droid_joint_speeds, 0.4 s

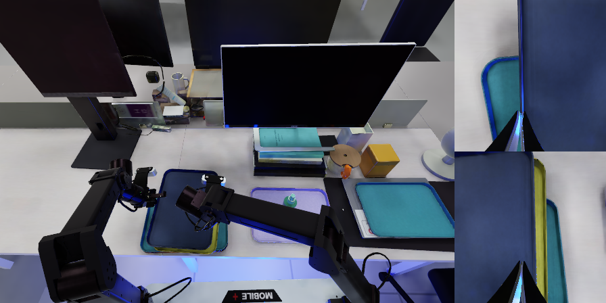R joints 64 127 115 -59 25 68, 285 116 111, 47 7 -88, -11 -98 -14, 0. L joints 12 90 65 -52 18 14, 327 317 87, 22 -26 -94, -9 -97 24, 2. Camera -46 55 826, 62 0 -78, -3 -100 -2

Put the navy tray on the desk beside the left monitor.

[0.00, 0.00, 0.00, 0.00, 0.00, 0.00, 1.00, 0.45, 0.26, 0.29, -0.20, 0.09, 0.47, 1.00]
